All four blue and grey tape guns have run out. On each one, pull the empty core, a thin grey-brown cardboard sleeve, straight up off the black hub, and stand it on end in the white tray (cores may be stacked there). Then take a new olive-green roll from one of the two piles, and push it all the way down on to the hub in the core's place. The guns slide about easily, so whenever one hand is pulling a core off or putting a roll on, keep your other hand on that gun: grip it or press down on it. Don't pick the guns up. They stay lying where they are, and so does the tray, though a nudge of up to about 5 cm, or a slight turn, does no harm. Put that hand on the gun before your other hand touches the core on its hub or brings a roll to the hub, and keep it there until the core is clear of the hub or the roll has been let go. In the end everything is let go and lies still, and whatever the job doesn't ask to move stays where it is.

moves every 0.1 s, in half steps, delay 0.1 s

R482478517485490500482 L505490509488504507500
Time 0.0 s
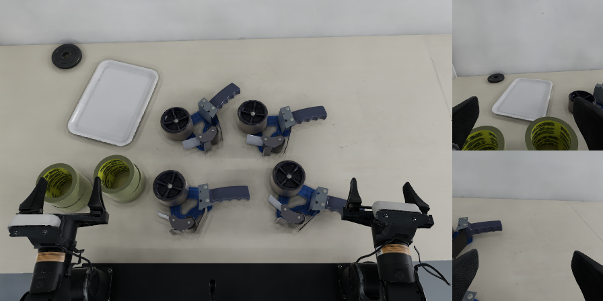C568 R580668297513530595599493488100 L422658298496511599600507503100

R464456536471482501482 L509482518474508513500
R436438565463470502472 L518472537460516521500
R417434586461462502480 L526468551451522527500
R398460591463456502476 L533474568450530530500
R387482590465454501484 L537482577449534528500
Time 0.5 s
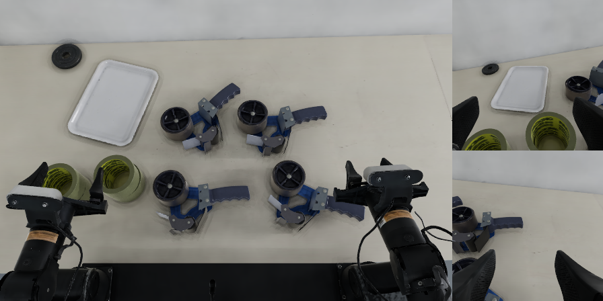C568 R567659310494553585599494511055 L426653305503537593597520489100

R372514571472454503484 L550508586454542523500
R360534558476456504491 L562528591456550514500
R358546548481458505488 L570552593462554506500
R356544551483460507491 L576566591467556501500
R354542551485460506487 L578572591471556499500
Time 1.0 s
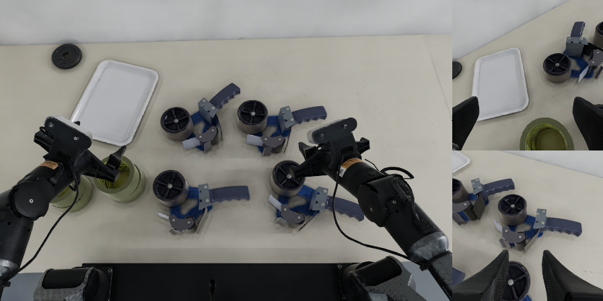C568 R536670322466571562589504545030 L439662326529567569581521446100

R352542552485460506491 L578572591471556499500
R352540552486458504488 L579574589472558503500
R352544552484456502491 L583574586472560505500
R355546547484456500489 L582576582471560508500
R356548541481454499493 L581574578472558510500
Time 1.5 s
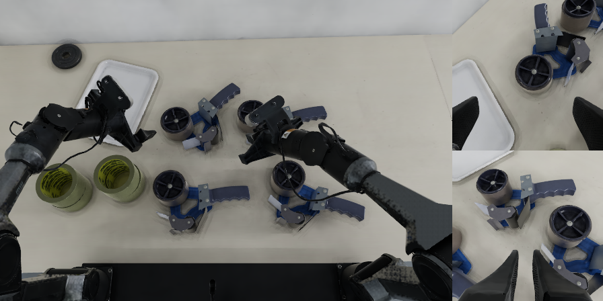C568 R509679332451576542574512566011 L453676344546578542557511418100

R376542531483460498495 L566566561476550511500
R397534525485466498500 L554556546480542510500
R439520512491480498500 L533534522485526506500
R472508503498488499500 L518516506490514503500
R494500500 L509506495494504500500
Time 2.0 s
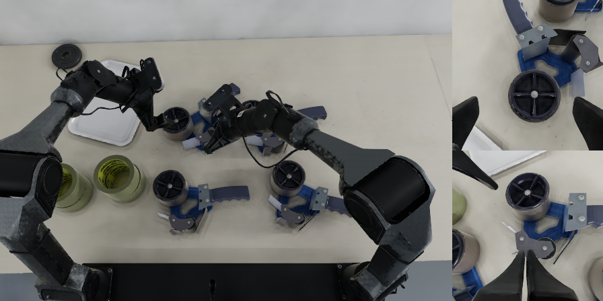C568 R491687337445580524560519578003 L461686355549585521533504406100

R498496501 L507504494
R498496501 L507504496
R498496501 L507504496
R498496501 L507504496
L505502497
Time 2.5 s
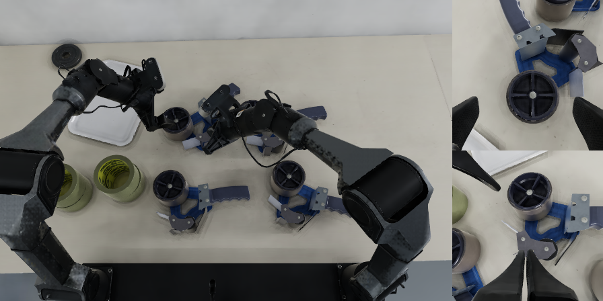C568 R490686337444580523559518578003 L462686354549585519533503406100

hold
hold
hold
R492518510
R484536519
R481546522 L510518499
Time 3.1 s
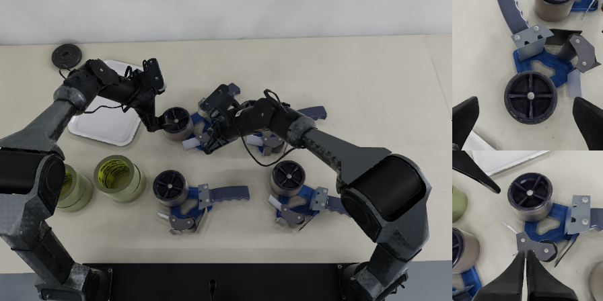C568 R490689337445581522558518580003 L462686354549585519532502405100

R481544522 L520534499
R488532518 L525550500
R494524510 L523560502
R498520507 L516566504
R501522502 L512568505
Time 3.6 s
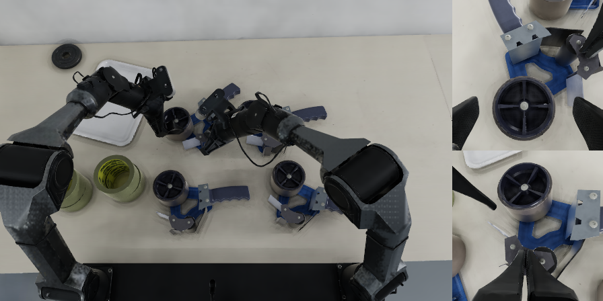C568 R488696340444580523558517580003 L467695353550585517532500405100

R503520497 L505568505
R505520495 L503566505
R507520494495504497500 L499544504
R507520494495504497500 L497524503
R507520494495504497500 L496508501
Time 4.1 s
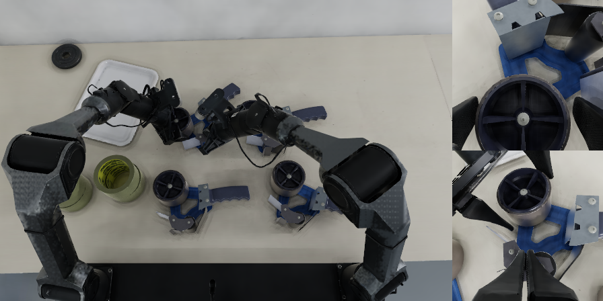C568 R487696341443579524557517580003 L468706354550585518532501405100

R506518492495504497500 L498504499
R507518494 L496504499502500501472
R507518494 L496504499502500501472
R507516494 L498502501502500501486
R507516494 L497502497501502502491
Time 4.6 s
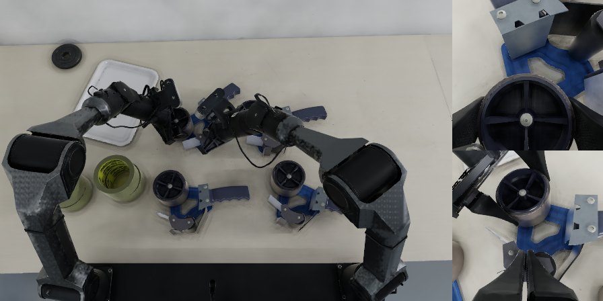C568 R487696341443579524559518579002 L468706354550585519533502406082

R507516494 L497502497501502502490
R507516494 L499502496500502500490
R507516494 L496498499500500506490
R507516494 L492492500499500513490
R507516494 L494478500501500510490
R507516494 L494466502
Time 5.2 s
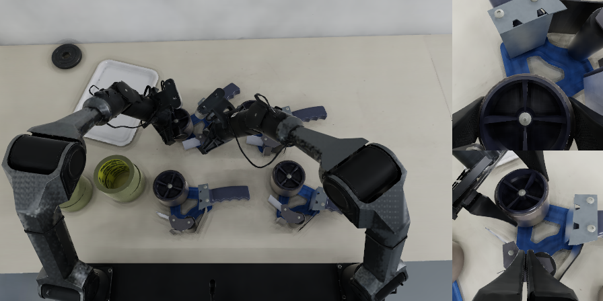C568 R487696341443579524559518579002 L468706354546587518532503405082

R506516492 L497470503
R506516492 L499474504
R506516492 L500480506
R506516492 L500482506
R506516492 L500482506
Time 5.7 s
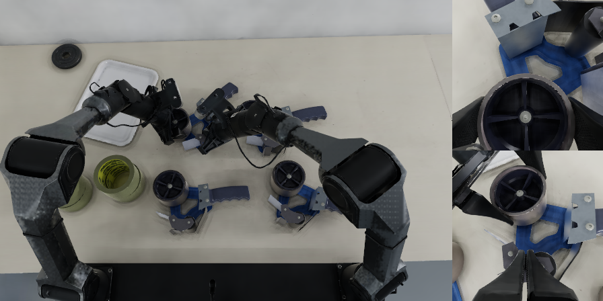C568 R487696341444579525559518579002 L467704353545587518532504405082

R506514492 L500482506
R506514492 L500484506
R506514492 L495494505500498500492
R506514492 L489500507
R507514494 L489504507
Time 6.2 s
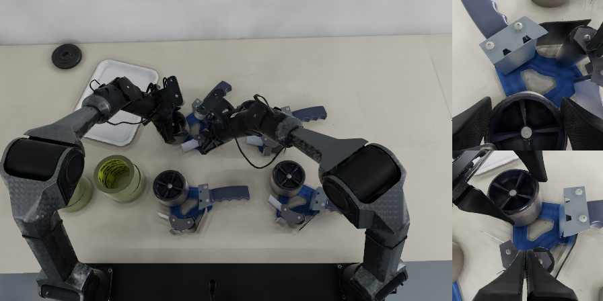C568 R487696341444579525559517579002 L469701353546587517531502405073

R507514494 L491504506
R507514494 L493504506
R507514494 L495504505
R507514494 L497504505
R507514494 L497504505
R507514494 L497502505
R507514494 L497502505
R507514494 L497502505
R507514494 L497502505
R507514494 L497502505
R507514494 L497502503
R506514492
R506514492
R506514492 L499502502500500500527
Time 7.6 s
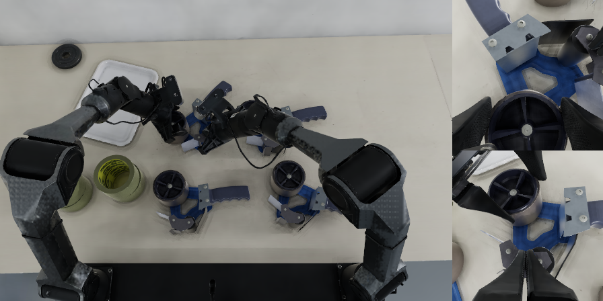C568 R487696341444579525559517579002 L469702353546587517531502405073

R507514494 L499502502500500500527
R507514494 L503502495498502501514
R506514492 L510504485496504499500
R506514492 L512502484496504499500
R507514494 L510502485
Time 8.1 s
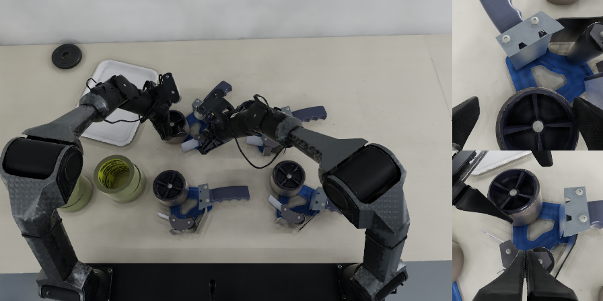C568 R487696341444579525559517579002 L467702355545587520534504406099

R507514494 L510502485
R506514492 L500512485497504497500
R506514492 L488520487498502494500
R507514494 L483524490500502492500
R506514492 L478522495499498490500
R506514492 L486510502502496491500
R506514492 L495500505502496493500
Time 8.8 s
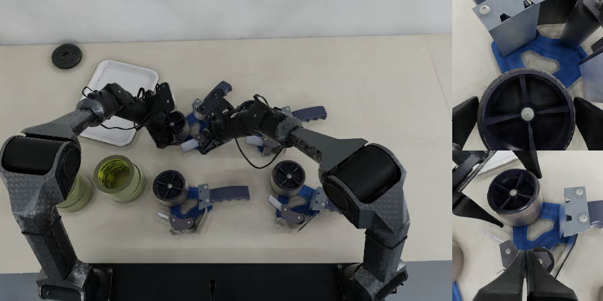C568 R487696341444579525559517579002 L463708351548586516529501404099

R506514492 L502492508503496495500
R507514494 L504490507501496496500
R506514492 L503490505501496496500
R506514492 L503490505501494496500
R506514492 L503492505
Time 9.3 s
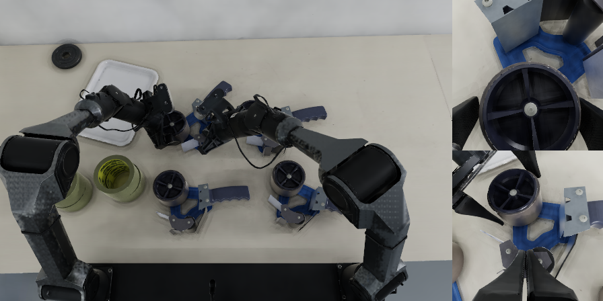C568 R487696341444579525559517579002 L463708352549586518531502405099

R507514494 L503494503
R507514494 L501494504
R507514494 L501496502
R506514492 L501496502
R507514494 L501496502
R507514494 L501496502
R507514494
R506514492
R507514494
R507514494
R506514492
R506514492 L501500496500502500495
R506514492 L502500493500502500495
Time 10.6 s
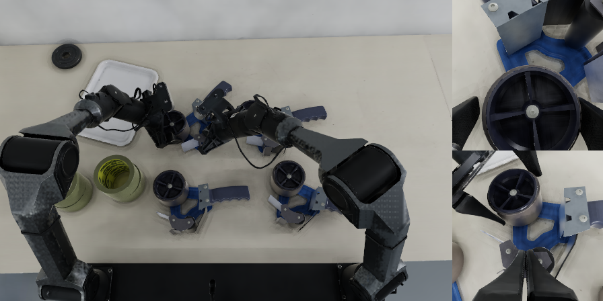C568 R487696341444579525559517579002 L463707352549585519532502405097

R507514494 L502500493500502500475
R507514494 L502502493500502500477
R506514492 L501500498500500500489
R506514492 L502500499500500500492
R506514492 L502500499500500500492
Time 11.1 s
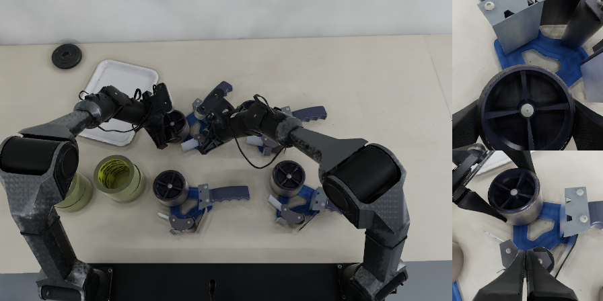C568 R487696341444579525559517579002 L464707352549585518532502405081

R507514494 L500500500501502502492
R507514494 L498498501500500506490
R506514492 L494496500501500510490
R506514492 L492484502501500510490
R506514492 L494472502502502506490
R506514492 L496476501
R506514492 L499482502
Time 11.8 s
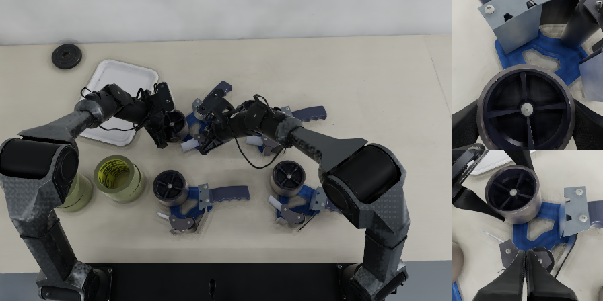C568 R487696341444579525559517579002 L463704351546587519532503405081

R507514494 L499490502
R506514492 L499494502
R506514492 L499494502
R507514494 L499494502
R506514492 L499496502
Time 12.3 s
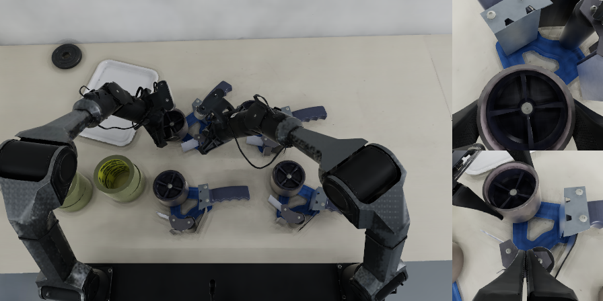C568 R487696341444579525559517579002 L463704351546587518532503405081

R506514492 L499498502
R506514492
R506514492
R506514492 L498472501
R506514492 L498444501
R506514492 L498420501
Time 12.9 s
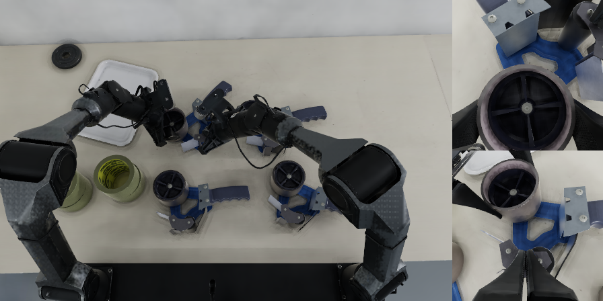C568 R487696341444579525559517579002 L463700351546587518531503405081

R506514492 L496414501
R506514492 L476426519498480501490
R506514492 L456442537498462501490
R506514492 L437482552496442499490
R507514494 L426512563496430499490
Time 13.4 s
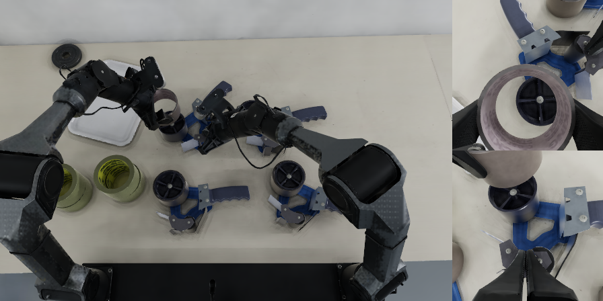C568 R487696341444579525559517579002 L456685358541587527551503414081

R506514492 L418528574498424499490
R506514492 L414536583499420498490
R507514494 L414540583499420498490
R506514492 L414542583499420496490
R506514492 L414540583499420498490
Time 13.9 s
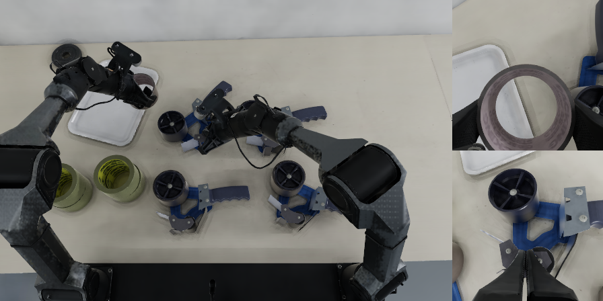C568 R487696341444579525559517579002 L440689372523587543586502450081

R506514492 L412540581499420498490
R506514492 L413542579499420498490
R506514492 L413546579501422498490
R506514492 L435562559502442499490
R506514492 L458578536500460500490
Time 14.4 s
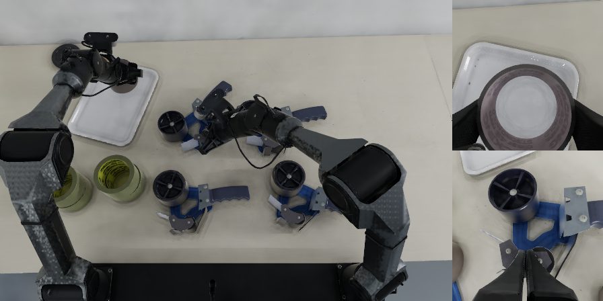C568 R487696341444579525559517579002 L422697389498587549600501503081

R506514492 L483564515498482501490
R506514492 L496538509500494500490
R507514494 L502514508
R506514492 L505506509
R506514492 L504506507
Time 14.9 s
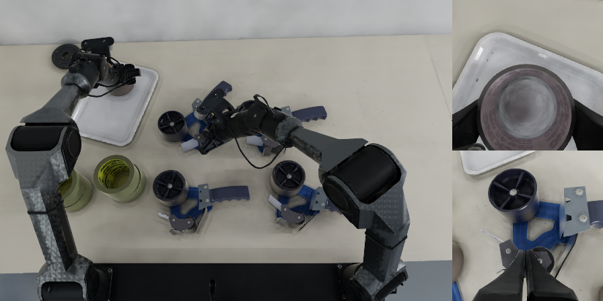C568 R487696341444579525559517579002 L420704390494588547599501512081

R507514494 L503508505
R506514492 L505508503
R506514492 L504508501
R506514492 L504506501
R506514492 L502504499
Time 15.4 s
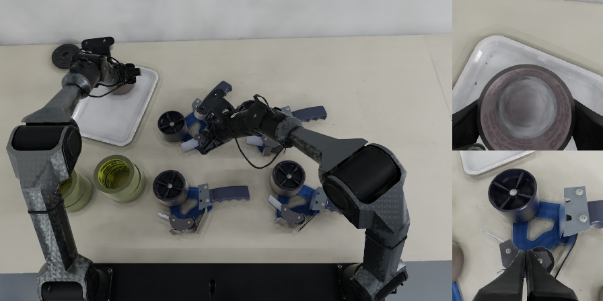C568 R487696341444579525559517579002 L420704391494587549599501511081

R506514492
R506514492
R507514494
R506514492 L501506498
R506514492 L503512495
R506514492 L502516491
R506514492 L501522489
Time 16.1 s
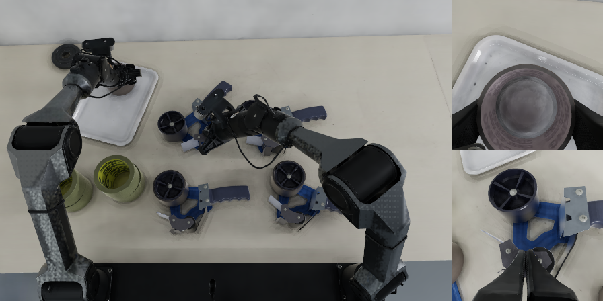C568 R487696341444579525559517579002 L420706390494587549599501511081

R507514494 L502516491498498499519
R507514494 L502510493499498498519
R506514492 L503506495500498500512
R506514492 L503506495
R506514492 L503504495
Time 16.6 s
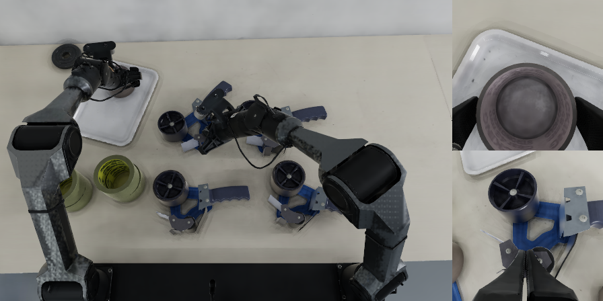C568 R487696341444579525559517579002 L419707390493587549599502511098

R506514492 L503504495
R506514492 L503502495
R507514494 L501470498
R506514492 L502438499
R506514492 L502412477498504499500
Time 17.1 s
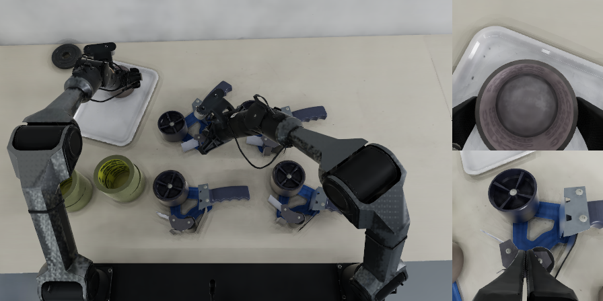C568 R487696341444579525559517579002 L420706389493587548599502512098

R506514492 L501396456498506499500
R506514492 L501420411496512499487
R506514492 L499454372491514498487
R506514492 L497476350489518499484
R506514492 L493480349492518500490
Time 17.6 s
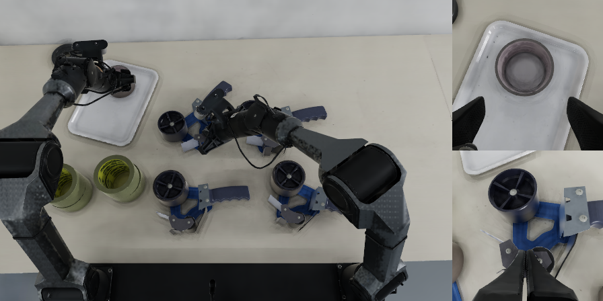C568 R487696341444579525559517579002 L421691370498589545600501503082

R506514492 L494474353494518500486
R506514492 L494472355494518500490
R506514492 L496474354494518500486
R506514492 L496476352494518500490
R506514492 L497480348492518500486
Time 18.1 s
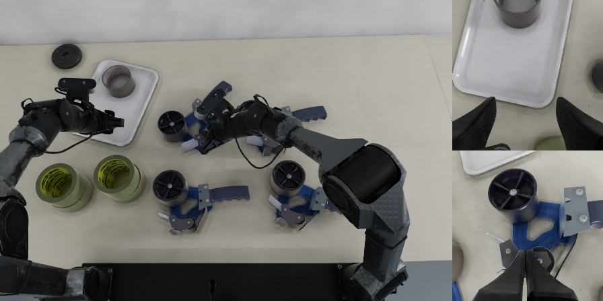C568 R487696341444579525559517579002 L421685338503591541599502490059

R507514494 L499482347490518501490
R506514492 L500486369490514501490
R506514492 L502490390491512498494
R506514492 L501494434493508498500
R507514494 L501498467495504497500
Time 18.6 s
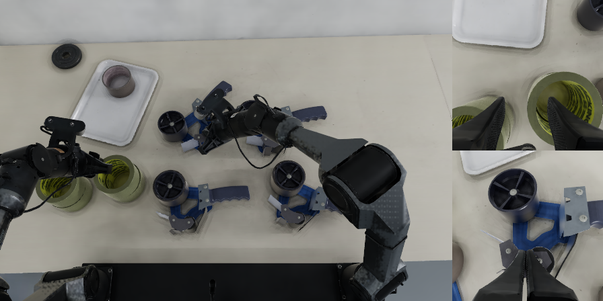C568 R487696341444579525559517579002 L420682313506593537598502479045

R506514492 L503500487
R506514492 L502500491
R506514492 L502500491
R507514494 L502502491
R506514492 L502502493
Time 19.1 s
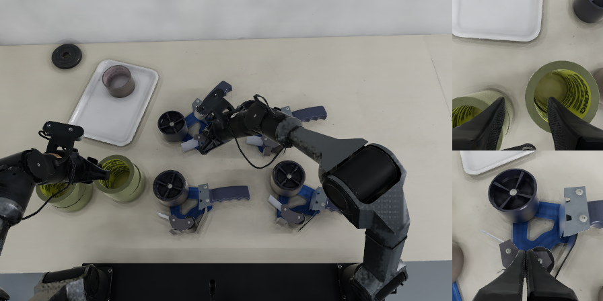C568 R487696341444579525559517579002 L420682313506593536598501479045

R506514492
R506514492
R506514492
R507514494
R506514492 L502524508
R506514492 L507548517
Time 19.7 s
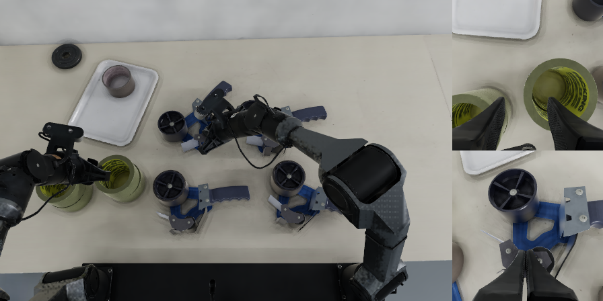C568 R487696341444579525559517579002 L420684312507593535598500480045

R507514494 L506566521
R506514492 L505572519
R506514492 L504550515
R506514492 L503524512
R507514494 L501508510502502501460
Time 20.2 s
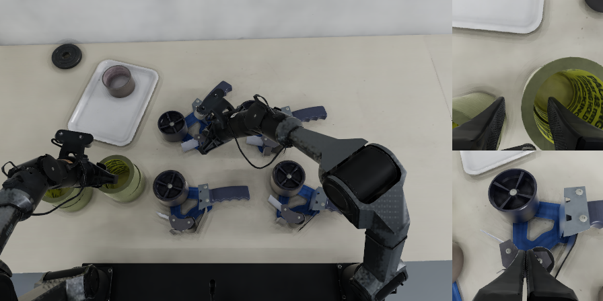C568 R487696341444579525559517579002 L421693314507593535598500480045

R506514492 L502504508502502501460
R506514492 L502506506502502501471
R506514492 L502506506500500500488
R506514492 L502506506500500500488
R506514492 L501504504500500500488
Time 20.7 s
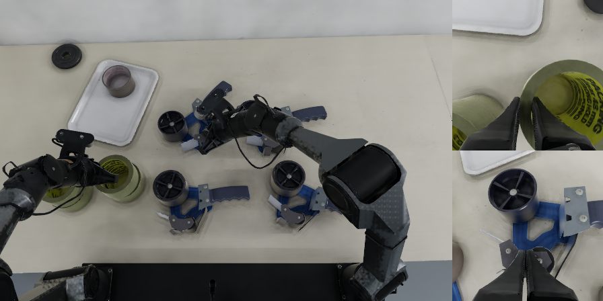C568 R487696341444579525559517579002 L421693314507593535598500480013

R506514492 L501480504
R506514492 L501456504
R507514494 L514438523504508501490
R506514492 L528424542510514499490
R506514492 L554446577516526498490
R506514492 L572468601519536495490
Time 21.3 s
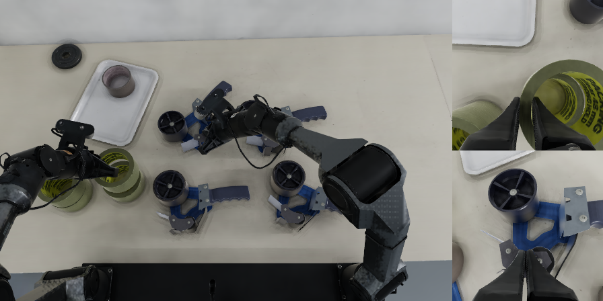C568 R487696341444579525559517579002 L425685319510592537596500473013

R506514492 L587488618521542492490
R506514492 L590492627523544492490
R506514492 L588490630525542491490
R506514492 L588490628524542489490
R506514492 L576490606520536490490
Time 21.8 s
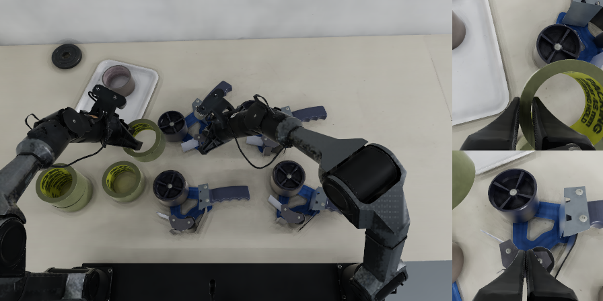C568 R487696341444579525559517579002 L443686343528587541583500444013

R506514492 L563488589518530491490
R506514492 L539486554512518493490
R506514492 L520486528507508496490
R507514494 L511486511
R506514492 L508486506
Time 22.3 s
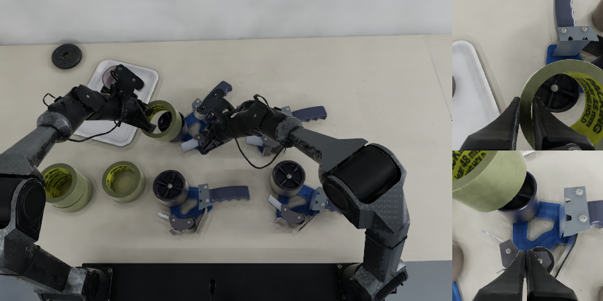C568 R487696341444579525559517579002 L450687353536583543575501434013

R506514492 L508486506
R506514492 L506486507
R506514492 L505488505
R507514494 L502492501
R507514494 L502496499
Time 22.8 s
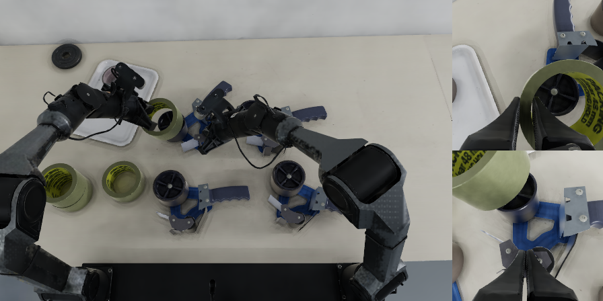C568 R487696341444579525559517579002 L451685354537582543575501434013

R506514492
R506514492
R506514492
R507514494 L503510503
R506514492 L507524504
R506514492 L511532510
R506514492 L511538511
R507514494 L510536514
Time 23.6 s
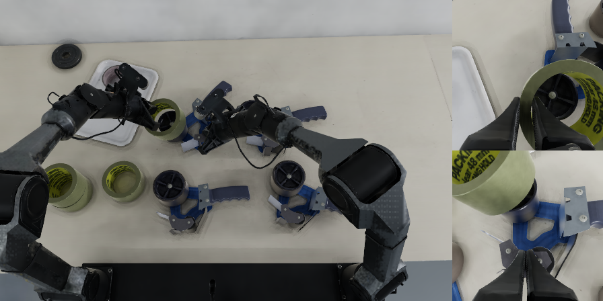C568 R487696341444579525559517579002 L453688355538582543574501433013

R506514492 L511528518497498503490
R506514492 L511528518483498515490
R506514492 L509528518472498526490
R506514492 L506538509470498527490
R506514492 L501546502475496521490
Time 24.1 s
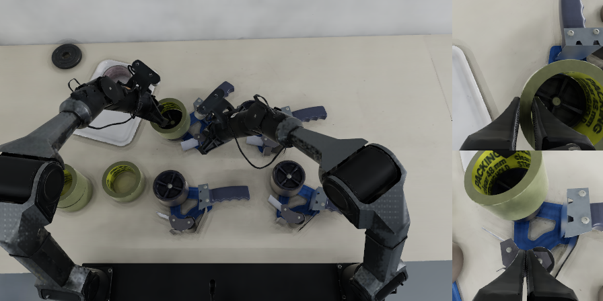C568 R487696341444579525559517579002 L455693359529590533574501433013

R506514492 L498538499485498512490
R506514492 L497524497491500506490
R506514492 L497512497
R506514492 L497508497
R504514493 L497508497
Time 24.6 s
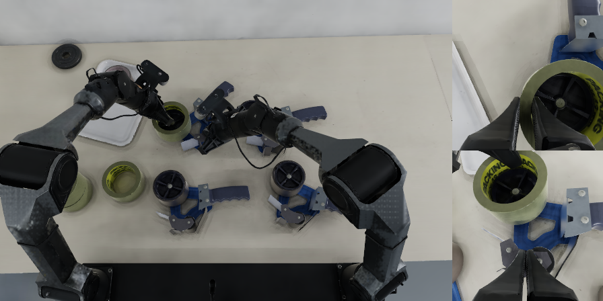C568 R487696341444579525559517579002 L456697359524593528575501434013

R504514493 L497508497
R506514492 L497508497
R506514492 L497506497
R504514493 L499506496
R504514493 L499504496
R506514492 L499504498
R506514492
R505514495
R504514493
R506514492
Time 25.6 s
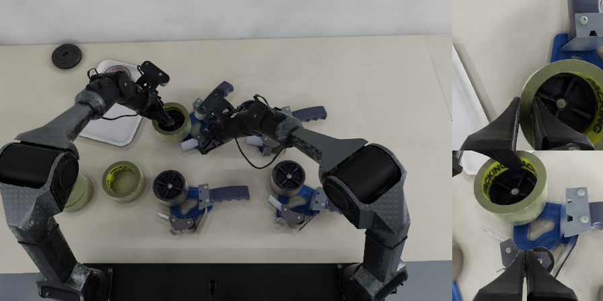C568 R487696341444579525559517579002 L455698359524593528575501434013

R505514495
R505514495 L498500499500500500516
R506514492 L499500498500500500516
R504514493 L499500498500498500511
R505514495
R505514495
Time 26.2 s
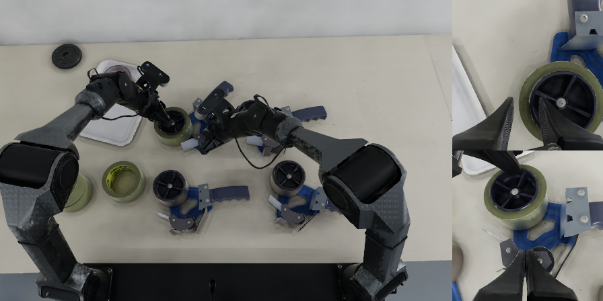C568 R487696341444579525559517579002 L455698358523593527575501433027

R504514493
R505514495 L508480498502500499529
R505514495 L515464494502500499529
R505514495 L529468486502500499531
R505514495 L542480480502500499518
